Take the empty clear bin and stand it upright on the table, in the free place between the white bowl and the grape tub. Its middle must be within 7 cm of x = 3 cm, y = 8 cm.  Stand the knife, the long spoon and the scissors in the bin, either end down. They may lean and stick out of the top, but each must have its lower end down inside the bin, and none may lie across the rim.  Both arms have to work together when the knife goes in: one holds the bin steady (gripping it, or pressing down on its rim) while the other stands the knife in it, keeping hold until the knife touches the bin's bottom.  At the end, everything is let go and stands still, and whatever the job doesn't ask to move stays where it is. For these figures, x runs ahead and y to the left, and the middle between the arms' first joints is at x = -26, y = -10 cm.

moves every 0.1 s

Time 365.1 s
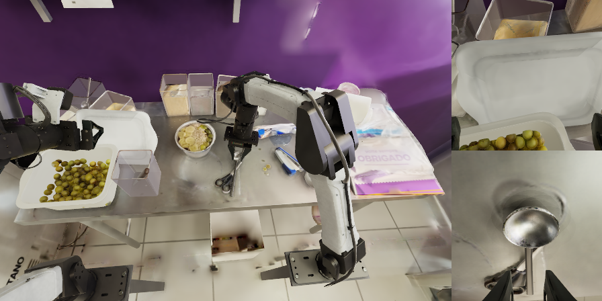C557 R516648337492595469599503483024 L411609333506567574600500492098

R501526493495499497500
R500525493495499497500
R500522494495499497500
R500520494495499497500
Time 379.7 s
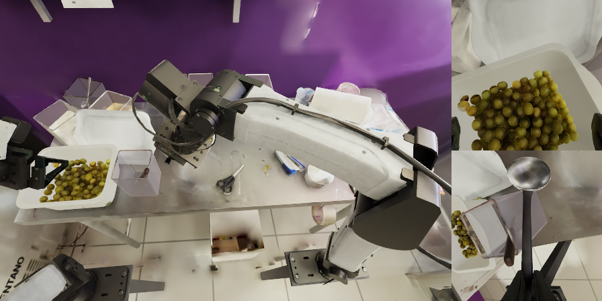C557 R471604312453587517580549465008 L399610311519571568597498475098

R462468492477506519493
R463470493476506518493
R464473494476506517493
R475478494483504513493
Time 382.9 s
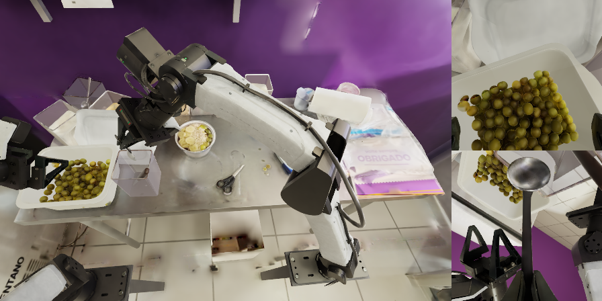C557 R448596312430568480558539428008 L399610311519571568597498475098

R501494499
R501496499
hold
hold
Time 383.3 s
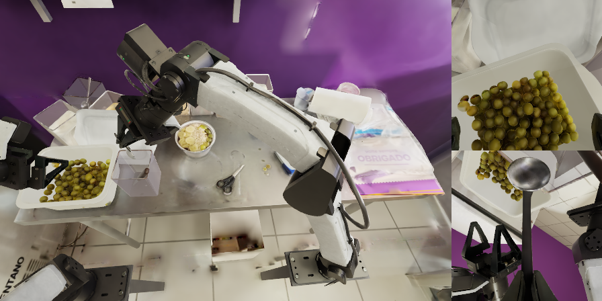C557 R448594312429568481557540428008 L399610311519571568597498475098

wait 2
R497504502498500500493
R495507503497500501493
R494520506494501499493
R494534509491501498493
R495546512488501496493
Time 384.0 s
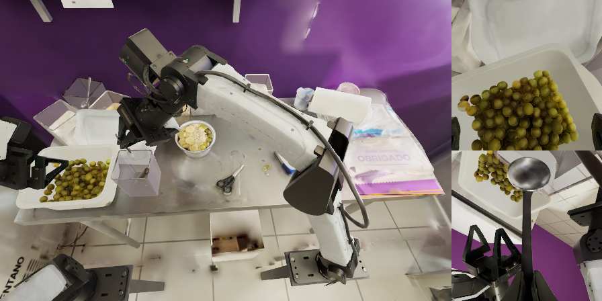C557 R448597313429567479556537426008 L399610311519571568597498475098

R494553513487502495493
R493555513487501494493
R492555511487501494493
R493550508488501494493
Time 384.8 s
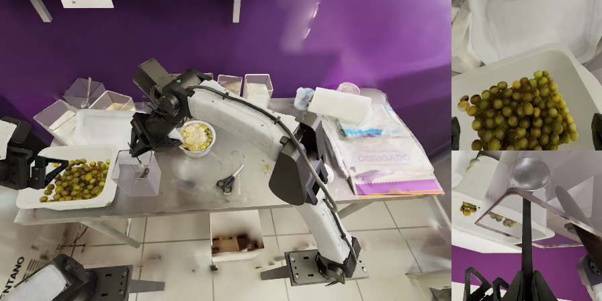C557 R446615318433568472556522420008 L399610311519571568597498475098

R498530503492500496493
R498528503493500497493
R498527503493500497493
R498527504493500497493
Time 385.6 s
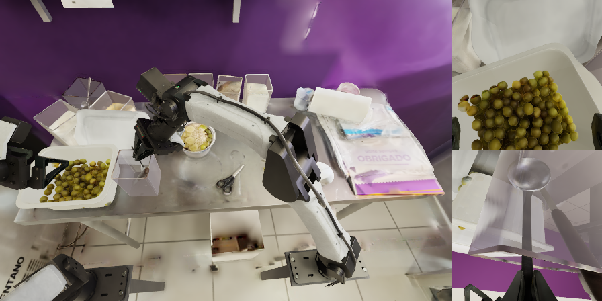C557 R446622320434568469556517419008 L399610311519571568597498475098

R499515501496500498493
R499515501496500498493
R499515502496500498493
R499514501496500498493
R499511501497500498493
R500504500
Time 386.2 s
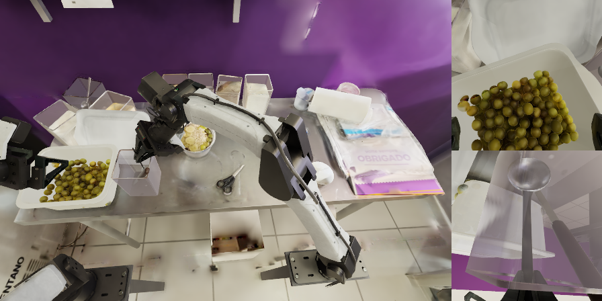C557 R445625320435568467556514418008 L399610311519571568597498475098

R501502499
R502502499
R502501499
R502501499
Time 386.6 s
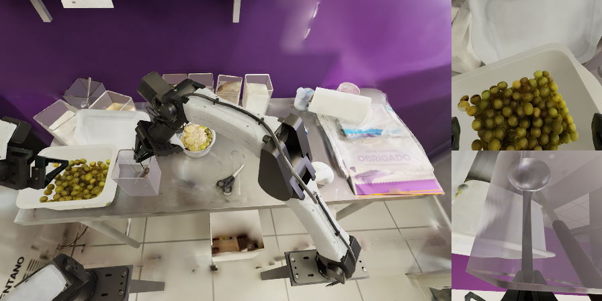C557 R446625320435568466556514418008 L399610311519571568597498475098

R502502499
hold
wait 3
R500501500500500500514
R500501500500500500512
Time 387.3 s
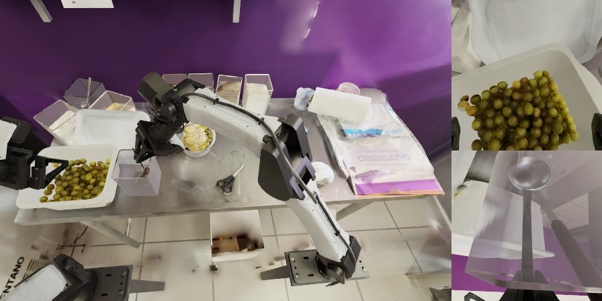C557 R446625320435568466556513418014 L399610311519571568597498475098

R500502500500500500510
hold
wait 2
R506498499499500498500 L504500500500501501500
R512494498498499497500 L507500499500501502500
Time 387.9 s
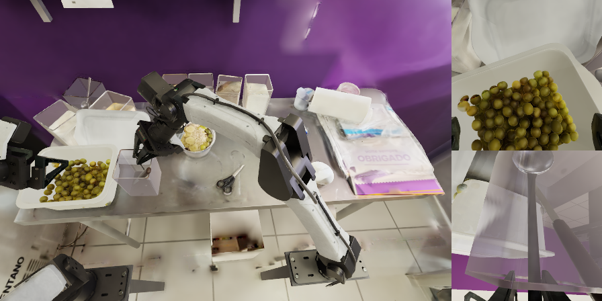C557 R446625320435568466556513418019 L399610311519571568597498475098

R519484499498499496500 L521498498500503506500
R524474501498499496500 L533497498501505509500
R519473501 L526497499501503508500
R518466509502501502510 L521497500501501508500
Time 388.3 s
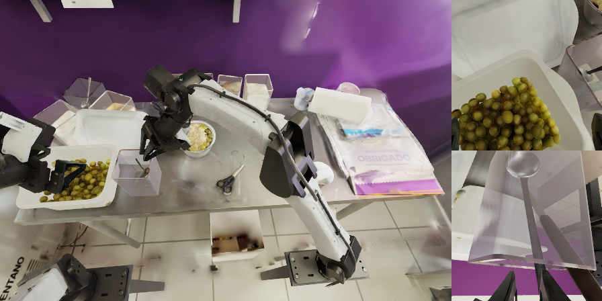C557 R451622321438570465556508417021 L411608310521571567593506464098

R519464514505503505510 L519499503501500507500
R520454520508504509506 L528499503502502508500
R516453516508503510500 L519497503502500507500
R522455512508504509512 L517496504503499507500
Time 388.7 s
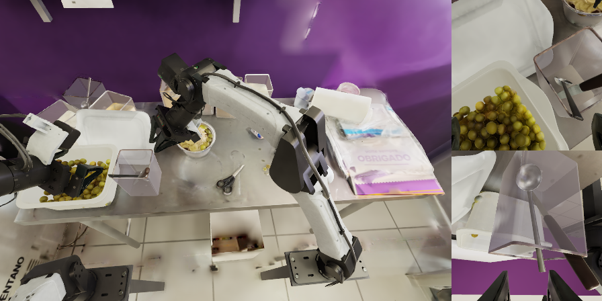C557 R458617327435570469551509414032 L422608309522571566589513457098

R529465507506505507511 L519496506504499507500
R538473505504506504506 L529496507505502507500
R529472508505506505500 L521496507505500506500
R529471510506506506512 L519494508506499505500
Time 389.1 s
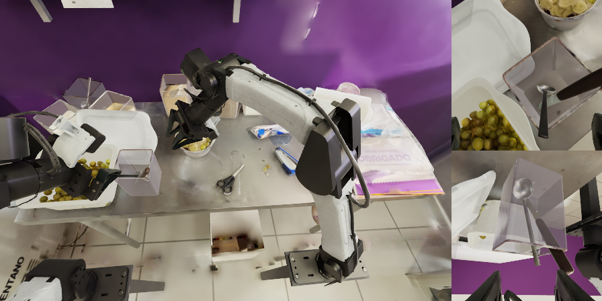C557 R470614329434570473544508411043 L433608309525572565584518448098

R531473509506506506512 L522495509506499504500
R538474508505507505506 L532496509506502504500
R530473509506506505500 L524495509505500503500
R529472509506506505512 L523496511506499502500
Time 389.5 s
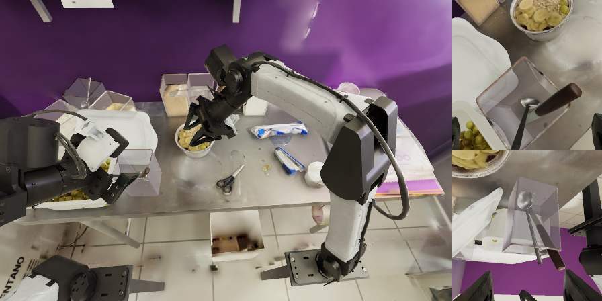C557 R481613332432570478537507407051 L444607308529570565578523441098

R531474508506506505512 L525497512505499502500
R537477507505507504507 L534497511506502501500
R532477508505506504500 L528497511505500501500
R531475508506505504512 L527496512506499499500
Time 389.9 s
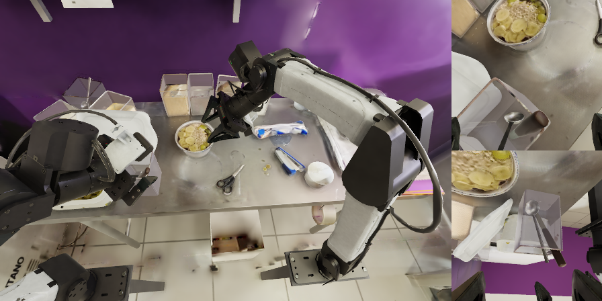C557 R493610336430570486527508404066 L455610309531572562572525435098

R532477506506505504511 L530496512506499498500
R539479505504506503506 L538496511506501497500
R532479503504505504500 L530496511505499497500
R531478503504505504511 L530497513505498496495
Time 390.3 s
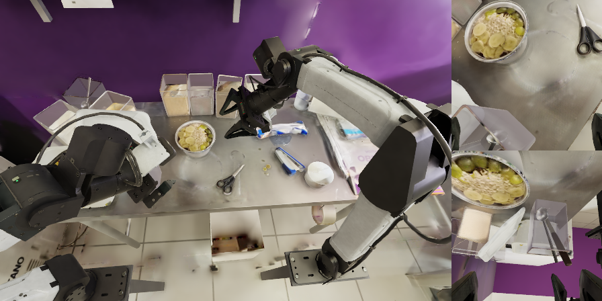C557 R504609340430571493519509402074 L465613308535572560568525431098

R532479502504505504511 L532496514506497494495
R537478503504506503506 L540498513505499494500
R531479503504505503500 L533496512505498494500
R530479502504505503510 L532498514504497493500
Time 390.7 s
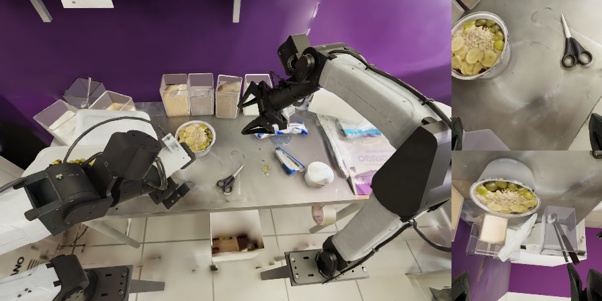C557 R516607344429570501509510401085 L475617309538572558565524428094

R531480502504505503510 L534498515504496491500
R537480503503506503505 L541503515503496490500
R530480502504505503500 L534499513504496490500
R520481499504502503500 L532502514503494489494
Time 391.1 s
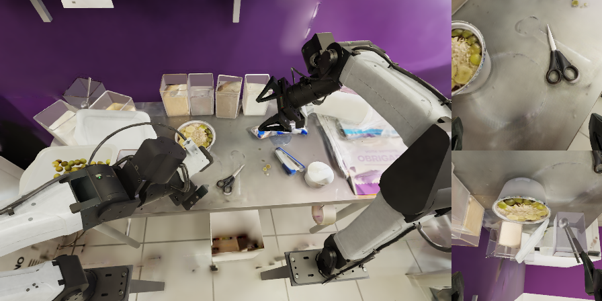C557 R529606348430571508498510400094 L486622310541572556566519427093

R511481496504500503500 L532506515502493488494
R509480496504500503500 L536516515500492488500
R508480497505500503500 L529515513500493490500
R504480498505500503500 L524515512500492490500
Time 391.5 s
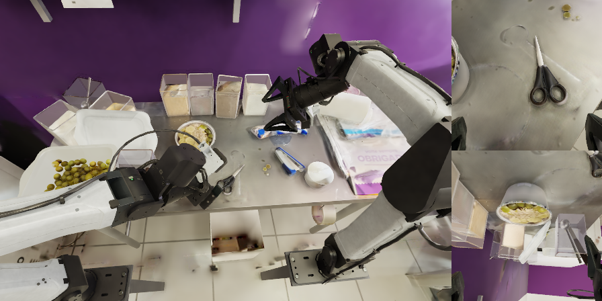C557 R532606348430571509496509400094 L495629312544571555569512429089

R500480497506499503500 L520513512500492490500
R497480496506498503500 L519516511500492491500
R497480496506498503500 L516516510499493492500
R497480496506498503500 L513512509500493493500
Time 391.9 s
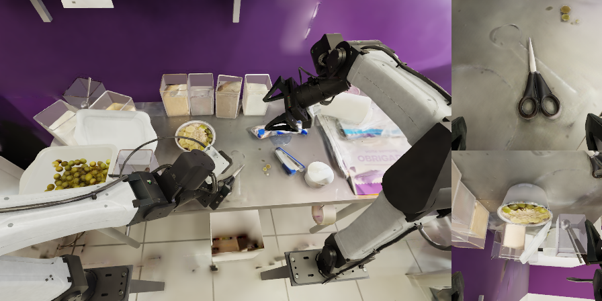C557 R532605348430571509496509400094 L500635313546570555573506432089

R497480496506498503500 L511506509501494493500
R497482496505499503500 L509505507501495494500
R498487498503499502500 L507506506501496496500
R499494500 L506507505501496497500
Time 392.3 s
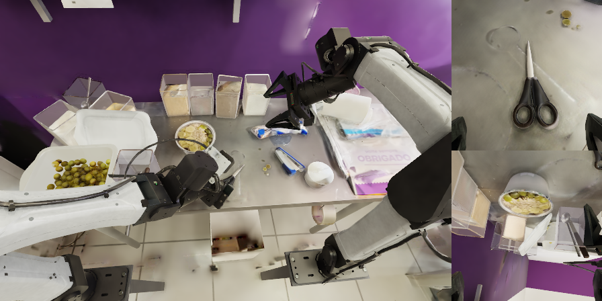C557 R532601347428568512497513401094 L502637314547569555575502434089

L506509504501496497500
R500502501 L506509504500496498500
R500503501 L505508505501496498500
R500503501 L504504506501496498500
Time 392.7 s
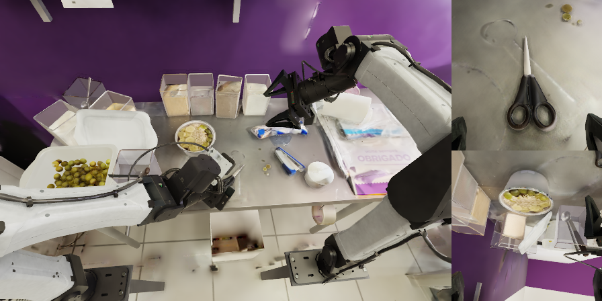C557 R532600347428568512497514401094 L503641314546570554576501435089

R500503501 L503500506502497498500
R500503501 L503499505502497498500
R500503501 L502499505502497498500
R500503501 L502499505502497498500
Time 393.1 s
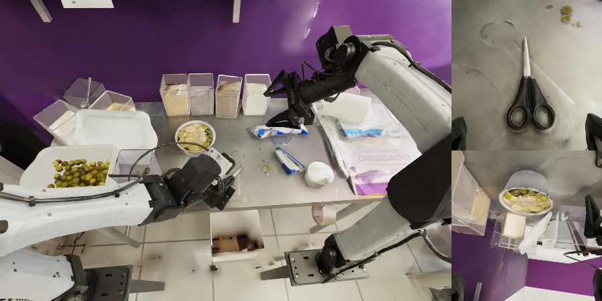C557 R532600347428568512497514401094 L503640314547569555576500435089

R500503501 L502499505502498499500
R500503501 L501500504502498499500
R500503501 L500500503
R500503500 L500499502
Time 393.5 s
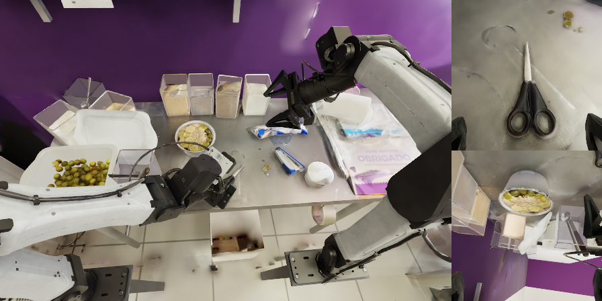C557 R532600347428568511497514401094 L504640315547568556577500436089

hold
hold
L499502500
L499502499
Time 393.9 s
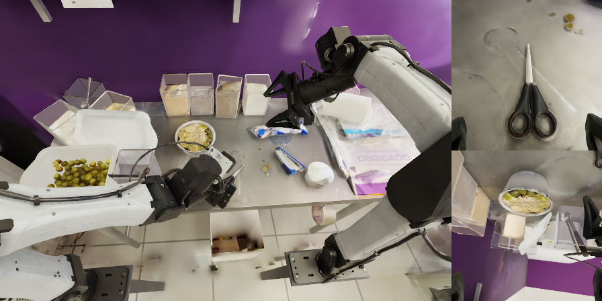C557 R532600347428568511497514401094 L504640315547567557577500437089

hold
hold
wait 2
L503502501
L505504503501499499500
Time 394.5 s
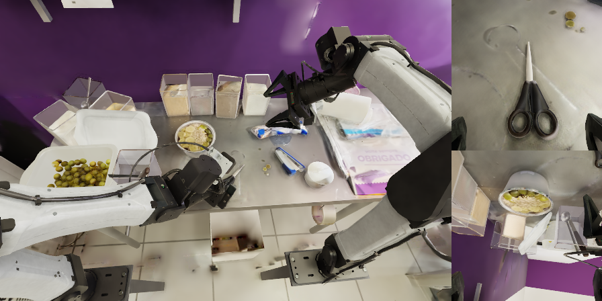C557 R532600347428568511497514401094 L504641315546568557577500437089

L508515503500499499500
L509521502499499500500
L509523502
L506514502
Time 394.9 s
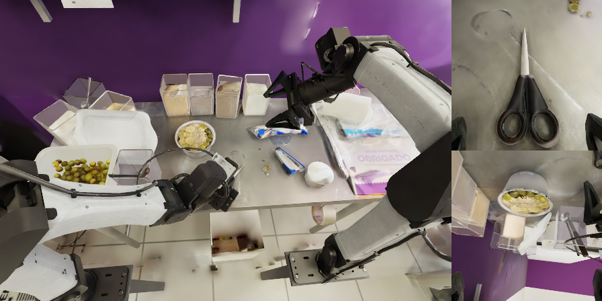C557 R532601347428568511497513401094 L505648315545570556578501437089

L504510502
L503507502
L502509502500500499500
L502509501
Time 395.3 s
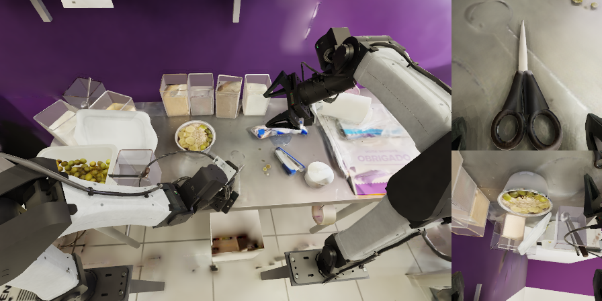C557 R532601347428568511497513401094 L506652315545570556578500437089

L502507501
L501507501
L500508500500500500500
L499509499
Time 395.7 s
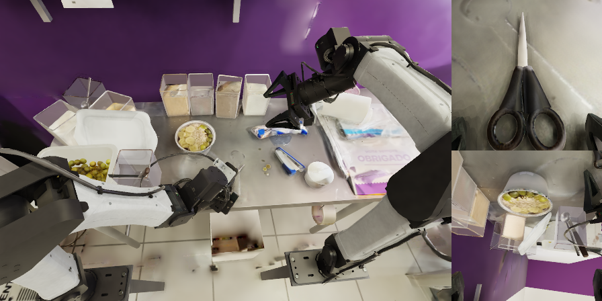C557 R532601347428568511497513401094 L506655315545570556578501437089

L499507500
L500503500
L500503500
L499503500
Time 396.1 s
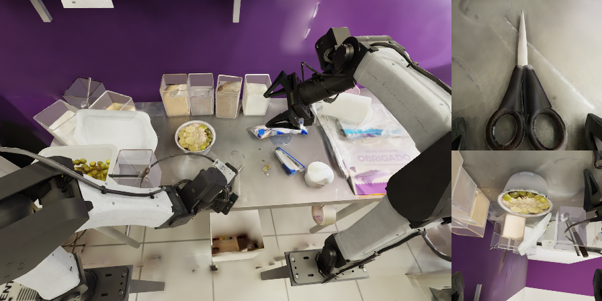C557 R532601347428568511497513401094 L506655316545569556578500437089

L499503499
L499503499
L499503499
L499503499
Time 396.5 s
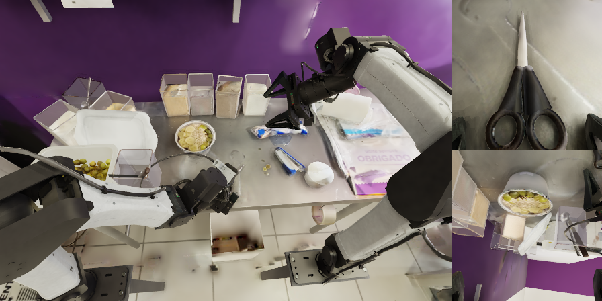C557 R532601347428568511497513401094 L506655316545569556578500437089

L499503499
L499503499
L499503499
L499503499
L499503499
L499503498
L499504499
L499505499
L499505498498500502460
L498505498498500502460
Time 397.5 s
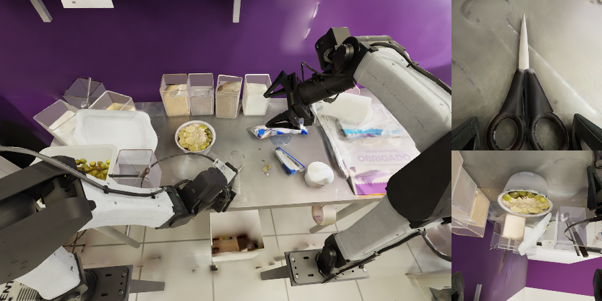C557 R532601347428568511497513401094 L506655316545568557578500438063

L497505498498500502460
L497505498498500502460
L497505498498500502460
L497505498498500502460
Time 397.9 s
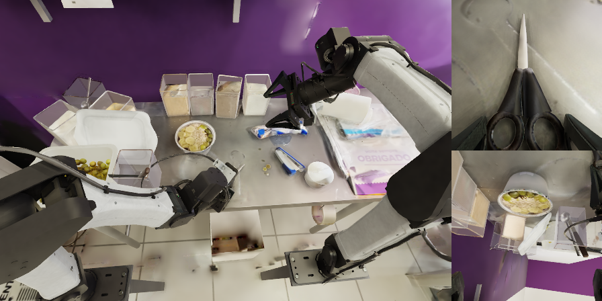C557 R532601347428568511497513401094 L506655316545568557578500438057

L492505494496500505490
L487504491495500508490
L483485490495501508490
L479467488495502508490
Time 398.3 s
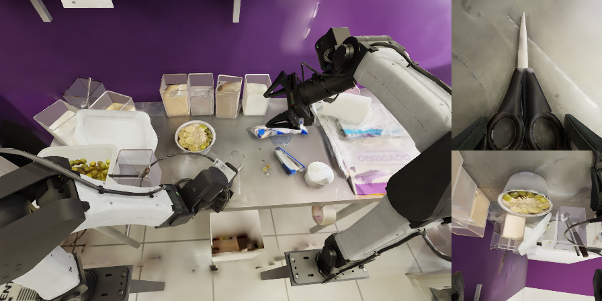C557 R532601347428568511497513401094 L504655314542573555578502437057

L472449489497507512490
L472434494499511513490
L472430502502513515490
L471434505503515516490
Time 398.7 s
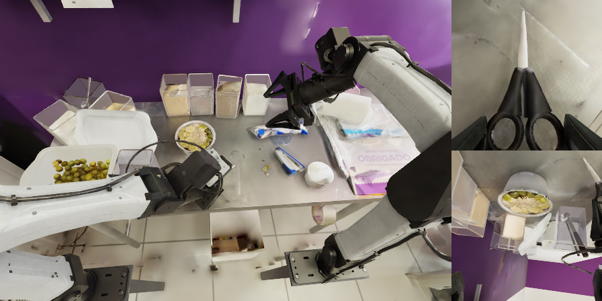C557 R532601347428568511497513401094 L495640312534582547571510431057

L467446502502517519490
L465454499501517521490
L464453499501518521490
L466450500502518520490
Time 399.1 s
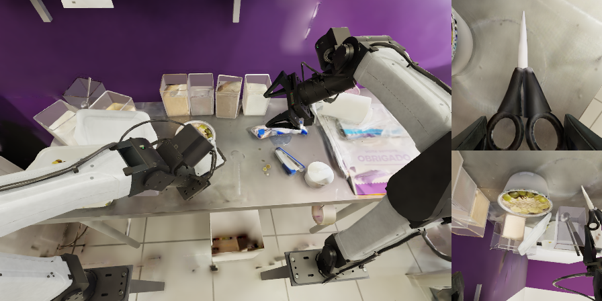C557 R532601347428568511497513401094 L485630311520590538557521420057

L464449501503518519490
L462451500503518518490
L460453500503518518490
L459454502504518519490
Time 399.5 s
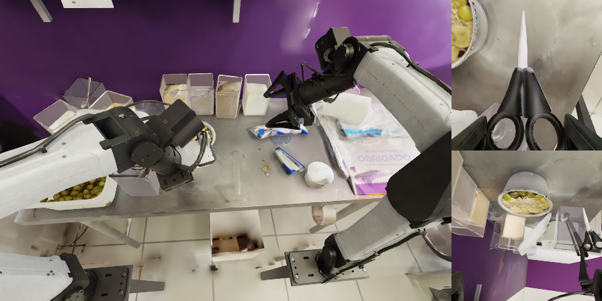C557 R532601347428568511497513401094 L474620311507595531538526411057

L458454503505518519490
L457456504505518519490
L455458503505517520490
L455459504505517520490
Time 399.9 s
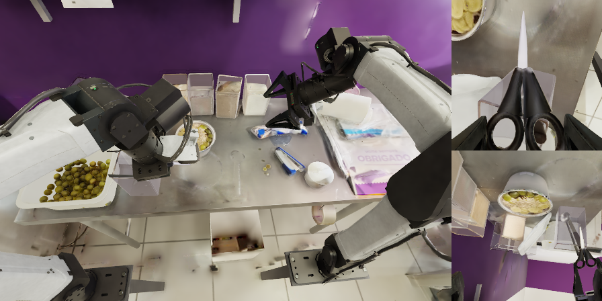C557 R532601347428568511497513401094 L462611311493595529518530406057

L454460504506518520490
L453461504506518521490
L453462504506517520490
L457462504507515518490
